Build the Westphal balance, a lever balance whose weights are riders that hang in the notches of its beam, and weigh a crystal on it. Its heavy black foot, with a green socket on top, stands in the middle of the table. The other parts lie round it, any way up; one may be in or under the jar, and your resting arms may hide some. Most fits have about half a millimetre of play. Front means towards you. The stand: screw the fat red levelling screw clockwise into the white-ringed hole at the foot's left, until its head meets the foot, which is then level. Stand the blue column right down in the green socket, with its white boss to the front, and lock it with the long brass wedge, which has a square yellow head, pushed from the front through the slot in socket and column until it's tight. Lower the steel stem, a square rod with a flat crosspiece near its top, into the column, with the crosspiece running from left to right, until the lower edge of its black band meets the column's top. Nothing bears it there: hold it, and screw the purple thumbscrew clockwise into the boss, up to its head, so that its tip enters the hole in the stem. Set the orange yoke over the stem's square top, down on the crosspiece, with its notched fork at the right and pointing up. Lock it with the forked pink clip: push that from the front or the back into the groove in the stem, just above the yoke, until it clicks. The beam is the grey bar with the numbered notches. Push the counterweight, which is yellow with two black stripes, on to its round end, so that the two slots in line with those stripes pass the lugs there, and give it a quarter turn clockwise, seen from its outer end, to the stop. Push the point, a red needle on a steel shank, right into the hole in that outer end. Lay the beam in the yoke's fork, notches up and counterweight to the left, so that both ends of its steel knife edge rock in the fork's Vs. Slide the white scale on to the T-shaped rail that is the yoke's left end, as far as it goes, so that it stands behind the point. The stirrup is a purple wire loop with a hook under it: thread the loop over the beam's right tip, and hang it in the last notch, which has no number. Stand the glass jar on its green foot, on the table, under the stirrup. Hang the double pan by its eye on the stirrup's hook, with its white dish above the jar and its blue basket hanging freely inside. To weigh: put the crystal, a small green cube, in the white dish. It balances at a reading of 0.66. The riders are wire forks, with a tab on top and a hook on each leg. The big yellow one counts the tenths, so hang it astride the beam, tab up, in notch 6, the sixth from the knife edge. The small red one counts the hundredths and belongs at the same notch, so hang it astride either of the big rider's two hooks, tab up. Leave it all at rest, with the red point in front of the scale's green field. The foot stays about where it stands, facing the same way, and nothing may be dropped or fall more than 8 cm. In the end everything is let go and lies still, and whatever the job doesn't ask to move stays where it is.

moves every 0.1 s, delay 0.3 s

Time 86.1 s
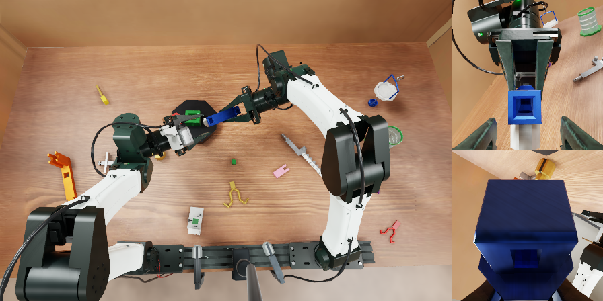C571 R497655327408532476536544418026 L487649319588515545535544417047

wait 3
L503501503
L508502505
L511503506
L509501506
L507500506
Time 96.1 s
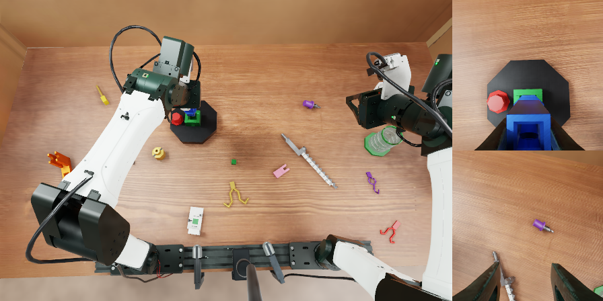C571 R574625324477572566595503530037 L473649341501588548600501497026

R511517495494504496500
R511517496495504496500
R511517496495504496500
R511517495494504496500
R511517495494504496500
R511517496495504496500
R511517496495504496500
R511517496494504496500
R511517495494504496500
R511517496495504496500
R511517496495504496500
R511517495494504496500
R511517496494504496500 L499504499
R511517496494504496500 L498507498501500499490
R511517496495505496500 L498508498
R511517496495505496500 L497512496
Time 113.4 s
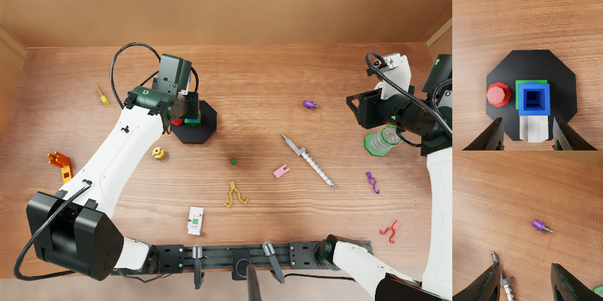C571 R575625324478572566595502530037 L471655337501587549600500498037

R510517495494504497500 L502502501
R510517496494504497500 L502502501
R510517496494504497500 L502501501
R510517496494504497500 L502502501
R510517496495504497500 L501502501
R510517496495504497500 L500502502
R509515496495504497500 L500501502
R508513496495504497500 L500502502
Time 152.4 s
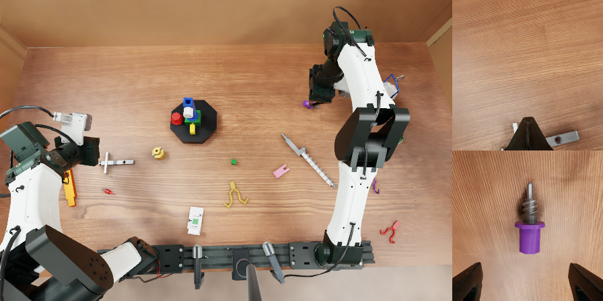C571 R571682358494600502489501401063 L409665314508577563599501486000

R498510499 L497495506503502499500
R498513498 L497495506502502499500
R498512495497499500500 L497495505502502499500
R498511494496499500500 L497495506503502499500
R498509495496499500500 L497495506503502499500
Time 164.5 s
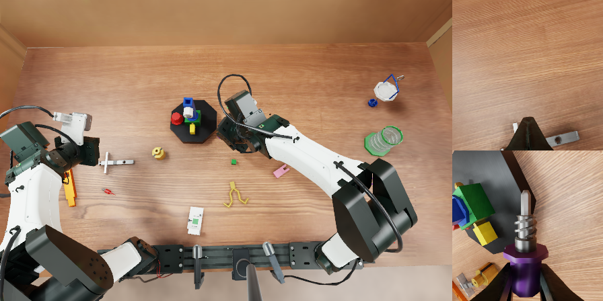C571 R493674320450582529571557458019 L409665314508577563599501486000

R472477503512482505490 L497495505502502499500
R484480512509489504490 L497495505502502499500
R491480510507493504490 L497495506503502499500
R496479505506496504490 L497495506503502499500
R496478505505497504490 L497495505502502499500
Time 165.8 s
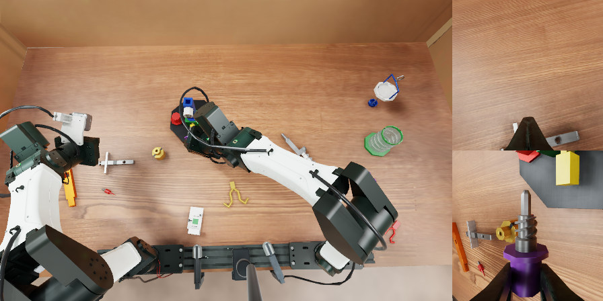C571 R473670312436573523574567495019 L409665314508577563599501486000

R498481504504499504490 L497495505502502499500
R498481505504499504490 L497495506503502499500
R499482505504499504490 L497495506503502499500
R498481505504499504490 L497495505502502499500
R498482505504499503490 L497495505502502499500
R498481505504499504490 L497495506503502499500
R498481505504499504490 L497495506503502499500
R498482505504499504490 L497495505502502499500
R498481505504499504490 L497495505502502499500
R499482505504499503490 L497495506503502499500
R498481505504499504490 L497495506503502499500
R498481505504499504490 L497495505502502499500
R498481505504499504490 L497495505502502499500
R498481505504499504490 L497495506503502499500
R498481505504499504490 L497495506503502499500
R498482505504499504490 L497495505502502499500
R498482504504499503490 L497495505502502499500
R498483503504499503490 L497495506503502499500
R498483503504499503490 L497495506503502499500
R499487502503499502490 L497495505502502499500
R499490501502499502490 L497495505502502499500
R499493501 L497495506502502499500
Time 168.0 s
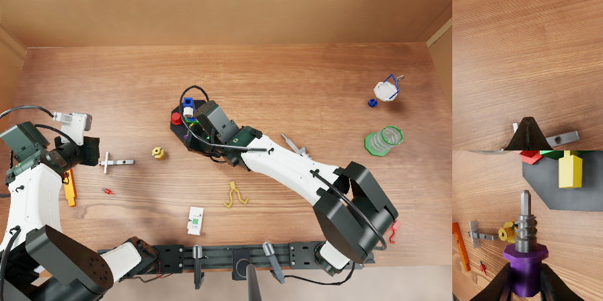C571 R472669312435572523574567496019 L409665314508577563599501486000

R500496501501500501490 L497495506503502499500
R500496501 L497495506503502499500
R500496501 L497495505502502499500
R500496501 L497495505502502499500
R500496501 L497495506502502499500
R500496501 L497495506503502499500
R500496501 L497495506503502499500
R500496501 L497495505502502499500
R500496501 L497495505502502499500
R500497501 L497495506502502499500
R500497500 L497495506503502499500
R500497500 L497495506503502499500
R500497500 L497495505502502499500
R500497500 L497495505502502499500
R500497500 L497495506503502499500
R500497500 L497495506503502499500
R500497500 L497495505502502499500
R500497500 L497495505502502499500
R500497500 L497495506503502499500
R500498500 L497495506503502499500
R500498500 L497495505502502499500
R500498500 L497495505502502499500
R500498500 L497495506503502499500
R500498500 L497495506503502499500
R500498500 L497495505502502499500
R500498500 L497495505502502499500
R500498500 L497495506503502499500
R500495500 L497495506503502499500
R500492501502499501490 L497495505502502499500
R499489501503499502490 L497495505502502499500
R499487501503499502490 L497495506503502499500
R499491501 L497495506503502499500
R499495501 L497495505502502499500
R499497501 L497495505502502499500
R500497501 L497495506502502499500
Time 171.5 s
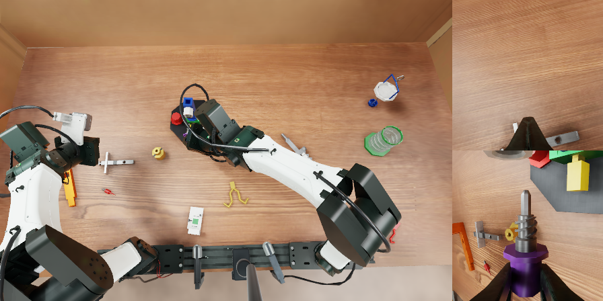C571 R472666313434571524573569498019 L409665314508577563599501486000

R499497501 L497495506503502499500
R499497501 L497495506503502499500
R499497501 L497495505502502499500
R499497500 L497495505502502499500
R499497500 L497495506503502499500
R499497500 L497495506503502499500
R499497501 L497495505502502499500
R499497501 L497495505502502499500
R499497500 L497495506503502499500
R499497500 L497495506503502499500
R499497501 L497495505502502499500
R499497501 L497495505502502499500
R499497501 L497495506503502499500
R499497501 L497495506503502499500
R499497501 L497495505502502499500
R499498500 L497495505502502499500
L497495506503502499500
L497495506503502499500
L497495505502502499500
L497495505502502499500
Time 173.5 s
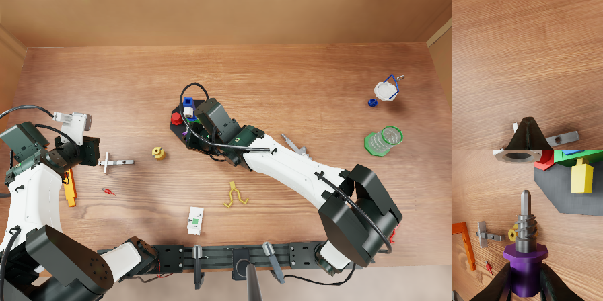C571 R472665313433570525572569499019 L409665314508577563599501486000

L497495506503502499500
R499498503 L497495506503502499500
R498498506499499501490 L497495505502502498500
R498498506 L497495505502502499500
R499503506 L497495506503502499500
R500509505 L497495506503502499500
R500511505 L497495505502502499500
R500514506498499498490 L497495505502502499500
R500517506497499497490 L497495506502502499500
R500519505496499497490 L497495506503502499500
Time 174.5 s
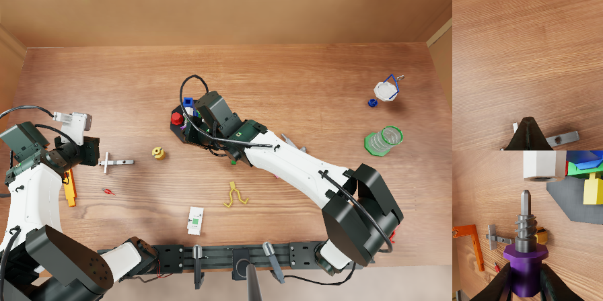C571 R471661316431567526570572500019 L409665314508577563599501486000

R500520502496499496490 L497495506503502499500
R501521500496500496490 L497495505502502499500
R500521499496500497490 L497495505502502499500
R500521500496500497490 L497495506503502499500
R500521499496500497490 L497495506503502499500
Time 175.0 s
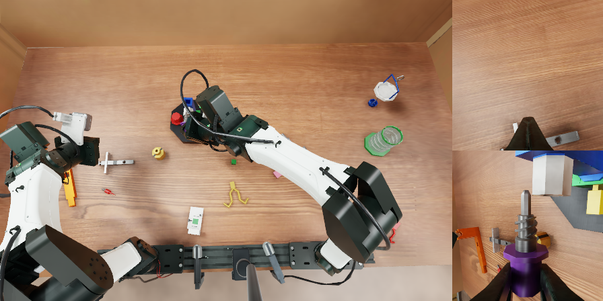C571 R471659318430567526569572501019 L409665314508577563599501486000

R500521499496500497490 L497495505502502499500
R500521499496500497490 L497495505502502499500
R500521500496500497490 L497495506503502499500
R500521499496500497490 L497495506503502499500
R500518500497500497490 L497495505502502499500
R500514499498500498490 L497495505502502499500
R500514500498500498490 L497495506502502499500
R500514500498500498490 L497495506503502499500
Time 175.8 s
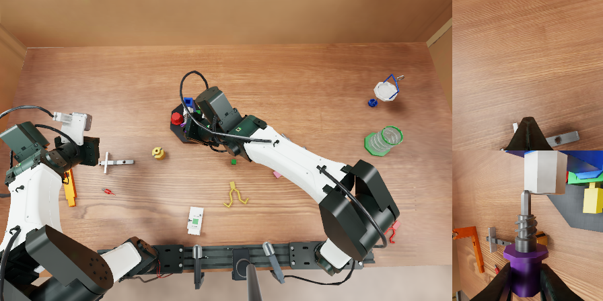C571 R471661318431568525570571500019 L409665314508577563599501486000

R500514500498500498490 L497495506503502499500
R500514499498500498490 L497495505502502499500
R500514500498500498490 L497495505502502499500
R500514500498500498490 L497495506503502499500
R500514499498500498490 L497495506503502499500
R500514500498500498490 L497495505502502499500
R500514500498500498490 L497495505502502499500
R500514500498500498490 L497495506503502499500
R500514500498500498490 L497495506503502499500
R500514499498500498490 L497495505502502499500
R501514499498500498490 L497495505502502499500
R502513499498501497490 L497495506503502499500
R502513499498501497490 L497495506503502499500
R502513500498501497490 L497495505502502499500
R502513500498501497490 L497495505502502499500
R502513500498501497490 L497495505502502499500
R502513500497501497490 L497495506503502499500
R501509500498501498490 L497495506503502499500
R501504500499500499490 L497495505502502499500
R502504499 L497495505502502499500
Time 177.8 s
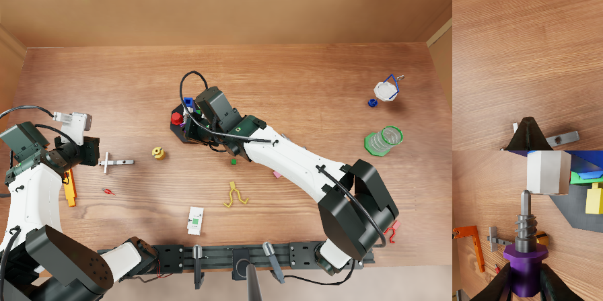C571 R471661318430567524569572501019 L409665314508577563599501486000

R502505499 L497495506503502499500
R502505500 L497495506503502499500
R502505500 L497495505502502499500
R502505500 L497495505502502498500
R502505500 L497495506502502499500
R502505500 L497495506503502499500
R502505500 L497495506503502499500
R502505500 L497495505502502499500
R502504500 L497495505502502499500
R502504500 L497495506502502499500
R502504500 L497495506503502499500
R502504500 L497495506503502499500
R502504500 L497495505502502499500
R501504500 L497495505502502499500
R501504500 L497495506503502499500
R501504500 L497495506503502499500
R501504499 L497495505502502499500
R501504499 L497495505502502499500
R501504499 L497495506503502499500
R501504500 L497495506502502499500
R501504499 L497495505502502499500
R501504499 L497495505503502499500
R501504500 L497495506503502499500
R501504500 L497495505502502499500
R502506499 L497495505502502499500
R502508499498501499490 L497495506503502499500
R502510499498501498490 L497495506503502499500
R503512499498501498490 L497495505502502499500
R503512499498501498490 L497495505502502499500
R503512499498501498490 L497495506503502499500
R503512499498501498490 L497495506502502499500
R503512499498501498490 L497495505502502499500
R503512499498501498490 L497495505503502499500
R503512499497501498490 L497495506503502499500
R503512499497501498490 L497495505502502498500
R503511499498501498490 L497495505502502499500
R503511499498502498490 L497495506503502499500
R503512499498502498490 L497495505502502499500
R503511499498502498490 L497495505502502499500
R503512499498502498490 L497495506503502499500
R503512499498502498490 L497495506503502499500
R503512499498502497490 L497495505502502499500
R503512499498501498490 L497495505502502499500
R503511499498502498490 L497495506503502499500
R503512499498502498490 L497495505503502499500
R503512499498502498490 L497495505502502499500
R503512499498501498490 L497495505502502499500
R503512499497502498490 L497495506502502499500
R503512499498502498490 L497495506503502499500
R503511499498502498490 L497495505503502499500
R503512499498501498490 L497495505502502499500
R503511499498501498490 L497495505502502499500
R503511499498502498490 L497495506503502499500
R504513499497502497490 L497495506503502499500
R504514499497503497490 L497495505502502499500
R504513499497503497490 L497495505502502498500
R504514499497503497490 L497495506503502499500
R504513499498502497490 L497495506503502499500
R504513499498502497490 L497495505502502499500
R504514499497502497490 L497495505502502499500
R504514499497503497490 L497495506502502499500
R504513500497503497490 L497495505502502499500
R504513499497502497490 L497495505503502499500
R504513499498502497490 L497495506503502499500
R504513499498502497490 L497495505502502499500
R504513499497503497490 L497495505502502499500
R504514499497503497490 L497495506503502499500
R504513499497503497490 L497495506502502499500
R504513499498502497490 L497495505502502499500
R504513500498502497490 L497495505503502499500
R504513499498503497490 L497495505503502499500
R504513499497503497490 L497495505502502499500
R504513499497503497490 L497495505502502499500
R504513499498502497490 L497495506502502499500
R504513499498502497490 L497495506503502499500
R504514499497502497490 L497495505502502499500
R504513499497503497490 L497495505502502499500
R504513499497503497490 L497495506503502499500
R504513500498503497490 L497495505502502499500
R504513499498502497490 L497495505502502499500
R504514499497503497490 L497495506503502499500
R504514499497503497490 L497495506503502499500
R504514499497503497490 L497495505502502499500
R505514499497503497490 L497495505502502499500
R505514499497503497490 L497495506502502499500
R504514499497503497490 L497495506503502499500
R504514499497503497490 L497495505503502499500
R504514499497503497490 L497495505502502498500
R505514499497503497490 L497495505502502498500
R505514499497503497490 L497495506503502499500
R504514499497503497490 L497495506503502499500
R504514499497503497490 L497495505502502499500
R505514499497503497490 L497495505502502499500
R505514499497503497490 L497495506503502499500
R505514499497503497490 L497495506502502499500
R505514499497503497490 L497495505502502499500
R504514499497503497490 L497495505502502499500
R505514499497503497490 L497495506502502499500
R505514499497503497490 L497495506503502499500
R504514499497503497490 L497495505503502499500
R505514499497503497490 L497495505502502499500
R505514499497503497490 L497495505502502499500
R505514499497503497490 L497495506502502499500
R504514499497503497490 L497495506502502499500
R504514499497503497490 L497495505503502499500
R505514499497503497490 L497495505503502499500
R505514499497503497490 L497495505502502499500
R505514499497503497490 L497495505502502499500
R505514499497503497490 L497495506503502499500
R505514499497503497490 L497495505502502499500
R505514499497503497490 L497495505502502499500
R505514499497503497490 L497495505502502499500
R505514499497503497490 L497495506503502499500
R505514499497503497490 L497495506502502499500
R504514499497503497490 L497495505502502499500
R505514500497503497490 L497495505503502499500
R505514499497503497490 L497495506502502499500
R505514499497503497490 L497495505502502499500
R505514499497503497490 L497495506503502499500
R505514499497503497490 L497495505502502499500
R505514499497503497490 L497495505502502498500
R505514499497503497490 L497495505502502499500
R505514499497503497490 L497495506503502499500
R505514499497503497490 L497495506503502499500
R505514499497503497490 L497495505502502499500
R505514499497503497490 L497495505502502499500
R505514499497503497490 L497495506503502499500
R505514499497503497490 L497495505502502499500
R505514499497503497490 L497495505502502499500
R505514499497503497490 L497495506502502499500
R505514499497503497490 L497495505502502499500
R505514499497503497490 L497495505503502499500
R505514499497503497490 L497495506503502499500
R505514499497503497490 L497495505502502499500
R505514499497503497490 L497495505502502498500
R505514499497502497490 L497495506502502499500
R505514499497502497490 L497495506503502499500
R505514499497502497490 L497495505503502499500
R505514499497503497490 L497495505502502499500
R505514499497503497490 L497495505502502499500
R505514499497502497490 L497495505502502499500
R505514499497502497490 L497495505502502499500
R505514499497502497490 L497495506502502499500
R505514499497503497490 L497496505502502498500
R505514499497503497490 L499498503
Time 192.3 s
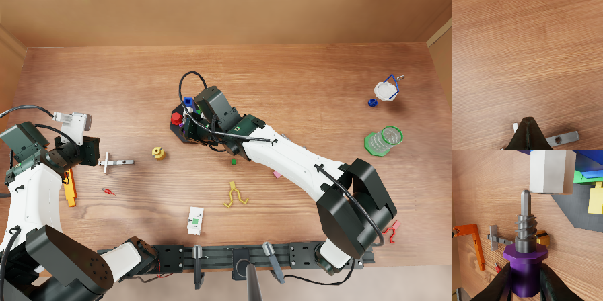C571 R470661318430567524569572502019 L409665314508577563599501486000

R505514499497503497490 L499499502
R505514500497503497490 L499499502
R505514499497502497490 L499499502
R505514499497503497490 L499499502
R505514499497502497490 L499499502
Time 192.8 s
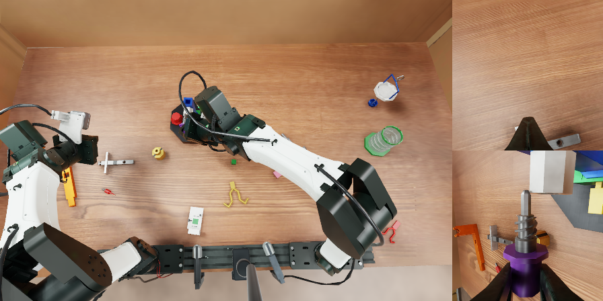C571 R470661318430567524569572502019 L408664315509577564599501485000

R505514499497502497490 L499499502
R505514499497503497490 L499499502
R505514499497503497490 L499499501
R505514499497503497490
R505514500497503497490
R505514499497503497490
R505514499497502497490
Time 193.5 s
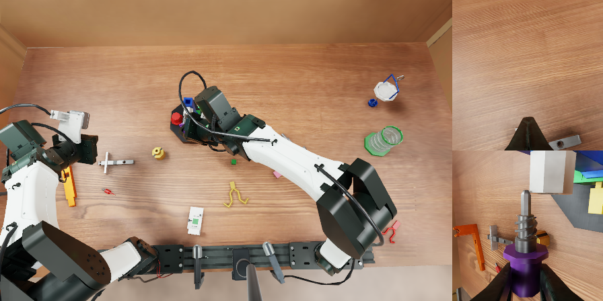C571 R470661318430567524569572502019 L408664315510576564599500485000

R505514499496502497490
R505514499496502497490
R505513499496502497490
R504513500496502497490
R504513500497502497490
R505511501498503497490
R504502502
R502492501
R502492501
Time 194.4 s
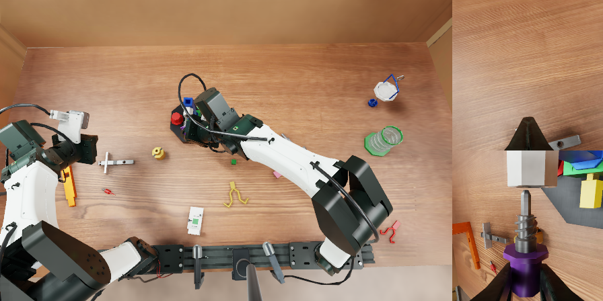C571 R471666317432570520572570499019 L408664315510576564599500484000

R502492501
R502492501
R502492501
R502492501
R501490501
R499489500502500502490
R498488499501499503490
R498488499501499503490
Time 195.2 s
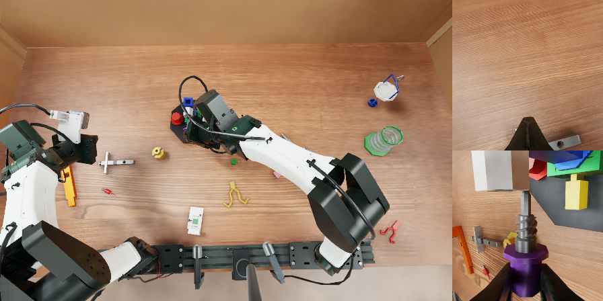C571 R472668318434572521573568496019 L408664315510576564599500484000

R498488499501498503490
R497488498501498503490
R497488498502498503490
R497488498502498503490
R497488498501498503490
R497488498501498503490
R497488498502498503490
R497488498502498503490
R497488498501498503490
R497488498501498503490
R497488498502498503490
R497488498502498503490
R497488498501498503490
R497488498501498503490
R497488498501498503490
R497491498501499502490
R498494499
R499496500501500501490
R499496499
R499496499
R498496499
R498495499
R498495499
R498495499
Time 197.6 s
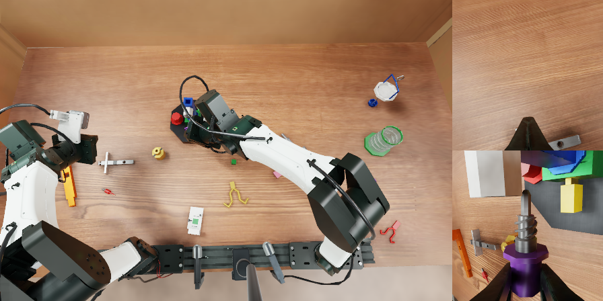C571 R473669318435573523574567495019 L408664315510576564599500484000

R498495499
R498495499
R498495499
R498496499
R499496499
R499496499
R499496499
R499496499
R499496499
R499496499
R499496500
R499497500
R499497500
R499497500
R499497500
R499497500
R498497500
R499497500
R499497500
R498495500
R498493499501499502490
R497491499501498502490
R497489499501498503490
R496489499501498503490
R496490499501498502490
R497490500502498502490
R497490500502498502490
R497490500502498502490
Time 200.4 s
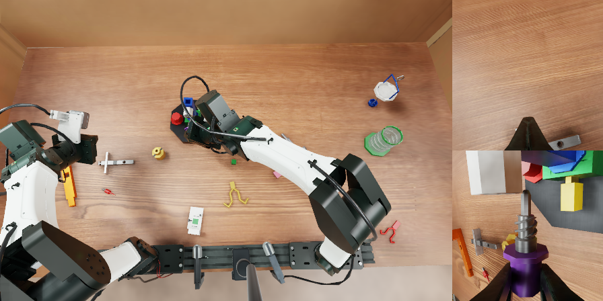C571 R473668318435572523573568495019 L408664315510576564599500484000

R497490500502498502490
R497490500502498502490
R497490500502498502490
R497490500502498502490
R497491500
R497491501
R498491501
R498492502
R498500502
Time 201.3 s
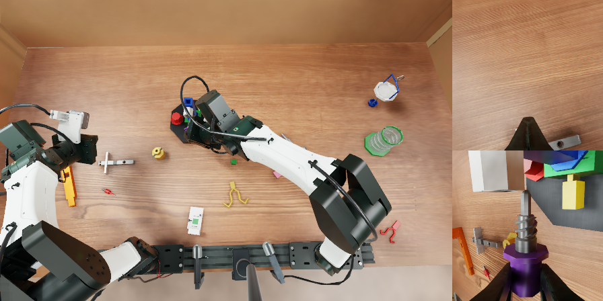C571 R472668317434572522573568495019 L408664315510576564599500484000

R499509501
R499510502
R499510501
R499510502
R499510502
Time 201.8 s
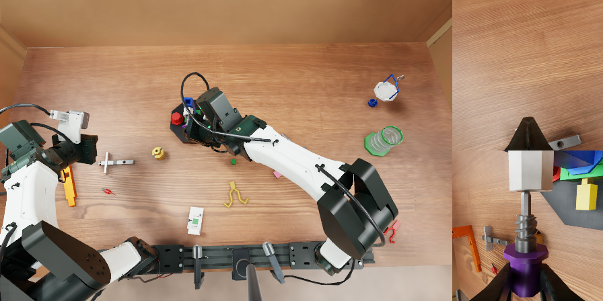C571 R472663318432569523571570499019 L408664315510576564599500484000

R499510502
R499510502
R499510502
R499510502
R499509502
R499509502
R499509501
R499509501
R499509501
R499509501
R499509501
R500507501
R500503501
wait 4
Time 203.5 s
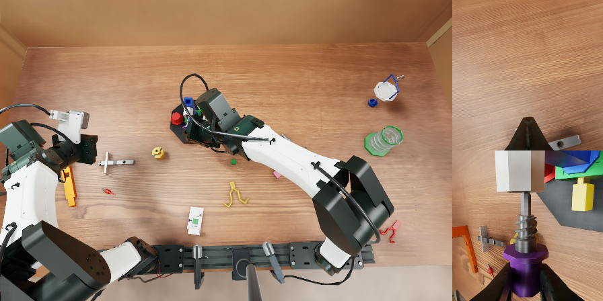C571 R472665318432570523572570498019 L408664315510576564599500484000

hold
R500500501
R500500501
R500499501
R500500501
R501501502
R501502502
R502502502
R502502501
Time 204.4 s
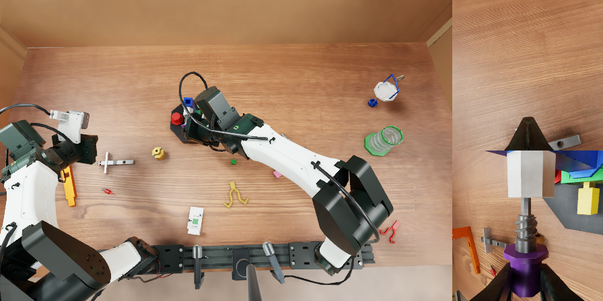C571 R471664319432569523571570499019 L408664315510576564599500484000

R503502501
R503502501
R503502500
R503502501
R503502500
R503502501
R503502501
R503502500
R503502501
R503502501
R503502501
R503502500
R503501501
R502502500
R502501500
R502501500
R502501500
R502501500
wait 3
R500500501
R500500502
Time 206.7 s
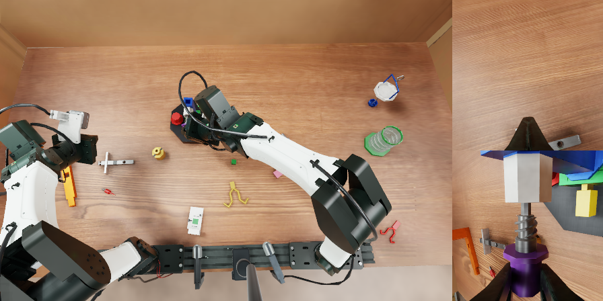C571 R471665319432570523572570498019 L408664315510576564599500484000

R500500503
R500500503
R500500505
R499500506
R499500508
